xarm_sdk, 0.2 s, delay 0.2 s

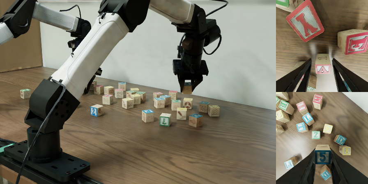R 539 -272 87, 32 27 -91, 63 -77 -1, 30. L 490 172 19, -2 0 -100, 4 -100 0, 51. Camera -368 -766 341, 77 59 -25, 61 -79 1
right.set_servo_cartesian([539.3, -272.1, 87.1, -179.5, -24.9, 39.0])
right.set_gripper_position(256)
left.set_servo_cartesian([490.3, 171.5, 19.3, -179.8, 1.4, 2.4])
left.set_gripper_position(430)

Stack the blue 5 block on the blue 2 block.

right.set_servo_cartesian([451.7, -187.8, 78.9, -179.1, -20.6, 17.9])
right.set_gripper_position(163)
left.set_servo_cartesian([486.9, 168.5, 20.6, -179.8, 1.5, 2.5])
left.set_gripper_position(427)
